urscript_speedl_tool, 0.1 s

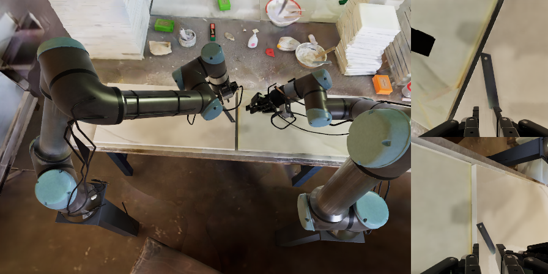R 195 972 595, -71 71 4, -70 -71 4, 26. L 91 1003 658, 20 98 3, -92 20 -34, 22. Camera 1064, 1 90 43, 100 -1 0

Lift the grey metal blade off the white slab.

speedl(in_tool([0.001, -0.012, -0.012, 0.00, 0.00, 0.00]), a=5) # right
rq_move(178) # right
speedl(in_tool([-0.011, 0.004, 0.004, -0.17, -0.04, -0.13]), a=5) # left
rq_move(180) # left
